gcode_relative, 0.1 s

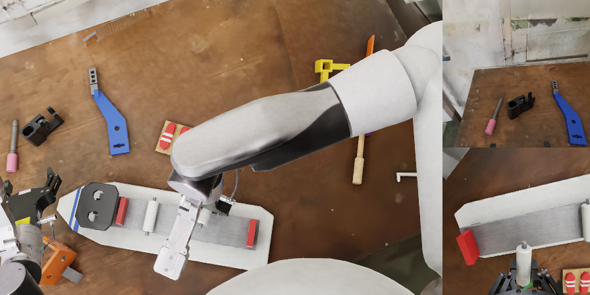R 286 -34 125, -7 2 -100, 76 65 -4, 19. L 465 238 155, 81 -11 -58, -14 -99 -1, 69. Camera 154 5 979, 25 -12 -96, -44 -90 0

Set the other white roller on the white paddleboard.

T1 G91 G1 X1.4 Y7.9 Z-3.3 A-0.3 B-1.1 C2.7 S0.0
